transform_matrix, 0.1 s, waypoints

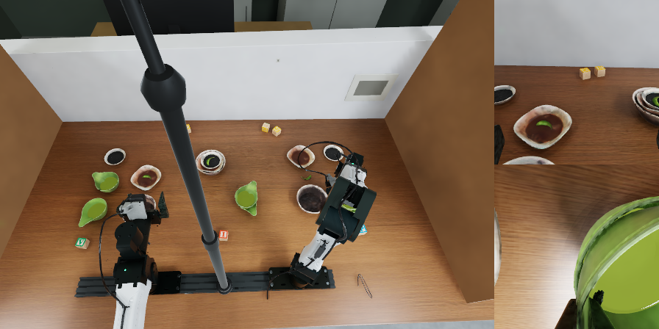R 266 -442 64, 4 -22 -98, 18 -96 22, 6. L 242 255 191, 100 3 -8, 3 -100 2, 101. Camera -175 -49 995, 55 -4 -83, -4 -100 2
right matrix: 0.983 0.179 0.042 0.266 0.184 -0.959 -0.218 -0.442 0.002 0.222 -0.975 0.064; gripper: 0.006
left matrix: 0.077 0.031 0.997 0.242 0.026 -0.999 0.029 0.255 0.997 0.023 -0.078 0.191; gripper: 0.101

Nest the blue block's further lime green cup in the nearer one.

right matrix: 0.983 0.181 0.031 0.265 0.184 -0.959 -0.215 -0.442 -0.009 0.217 -0.976 0.061; gripper: 0.000
left matrix: 0.076 0.030 0.997 0.242 0.025 -0.999 0.029 0.255 0.997 0.023 -0.077 0.191
